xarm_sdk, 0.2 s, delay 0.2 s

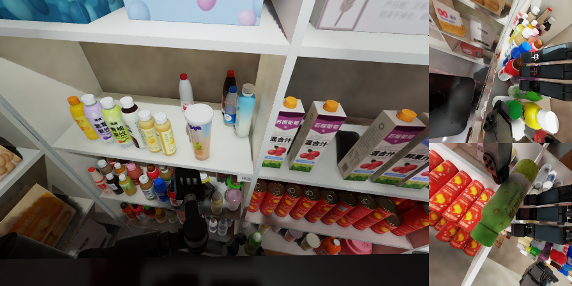R 252 -166 76, 86 -50 -10, -51 -86 -6, 27, tips -112 -59 135, -119 -122 125, -81 -124 123, -49 -130 117. L 441 96 183, -15 19 -97, 66 75 4, 54, tips -109 62 134, -116 123 138, -92 142 135, -68 160 126. Base. Camera 40 0 951, 68 -1 -74, -1 -100 0
right.set_servo_cartesian([251.7, -165.7, 75.8, -149.5, -83.3, -60.9])
right.set_gripper_position(201)
right.move_thumb(-111.8, -59.4, 134.9)
right.move_index(-118.8, -122.2, 125.3)
right.move_middle(-80.6, -123.8, 122.6)
right.move_ring(-48.7, -130.5, 116.9)
left.set_servo_cartesian([441.1, 96.2, 183.1, 177.4, -13.6, 139.4])
left.set_gripper_position(403)
left.move_thumb(-109.3, 61.9, 133.8)
left.move_index(-116.1, 122.5, 137.9)
left.move_middle(-92.1, 142.0, 135.0)
left.move_ring(-68.1, 160.0, 125.8)
base.move(0.0, 0.0, 0.0)

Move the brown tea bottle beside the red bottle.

right.set_servo_cartesian([251.7, -165.6, 75.8, -149.1, -83.3, -61.2])
right.set_gripper_position(184)
right.move_index(-118.7, -122.2, 125.7)
right.move_middle(-80.6, -123.8, 122.7)
right.move_ring(-48.3, -129.8, 116.6)
left.set_servo_cartesian([430.2, 171.7, 198.4, 181.0, -13.8, 146.7])
left.set_gripper_position(396)
left.move_thumb(-109.2, 61.9, 133.7)
left.move_index(-115.8, 122.1, 137.8)
left.move_middle(-91.8, 141.6, 134.9)
left.move_ring(-67.8, 159.6, 125.8)
